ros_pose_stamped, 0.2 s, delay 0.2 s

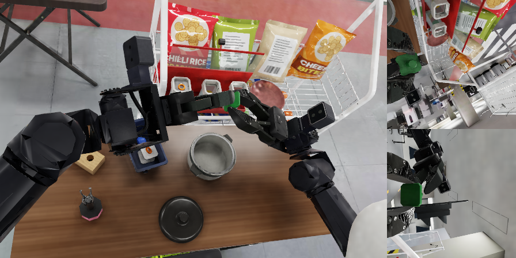R 452 -55 272, 24 88 40, 97 -23 -7, 40. L 454 -34 286, 37 -89 -28, -38 -42 82, 35. Camera 157 204 747, 42 -29 -86, -15 -96 25
right_pose: {position: {x: 0.4516, y: -0.0545, z: 0.2716}, orientation: {x: -0.445, y: -0.317, z: -0.645, w: 0.534}}
right_gripper: {position: 0.0402}
left_pose: {position: {x: 0.4539, y: -0.0342, z: 0.2860}, orientation: {x: 0.798, y: -0.059, z: 0.271, w: 0.536}}
left_gripper: {position: 0.0355}

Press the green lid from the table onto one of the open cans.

right_pose: {position: {x: 0.4515, y: -0.0543, z: 0.2715}, orientation: {x: -0.446, y: -0.317, z: -0.645, w: 0.534}}
right_gripper: {position: 0.0199}
left_pose: {position: {x: 0.4574, y: -0.0351, z: 0.2895}, orientation: {x: 0.796, y: -0.057, z: 0.274, w: 0.536}}
left_gripper: {position: 0.0356}
